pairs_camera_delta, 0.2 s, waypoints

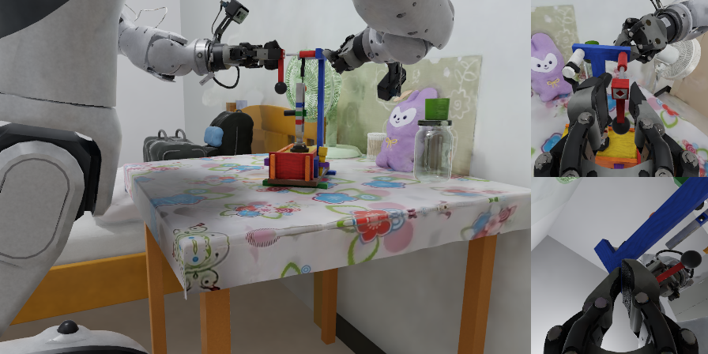R 142 -250 893, -41 -5 91, -61 76 -24, 0. L 24 -266 907, 97 2 -23, -23 14 -96, 17. Camera 207, 0 -98 -20

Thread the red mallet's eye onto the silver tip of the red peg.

R: position x=+0 y=+0 z=+0 rotation rx=-0.1 ry=+0.0 rz=+0.0 | L: position x=+3 y=+1 z=-1 grip=-15
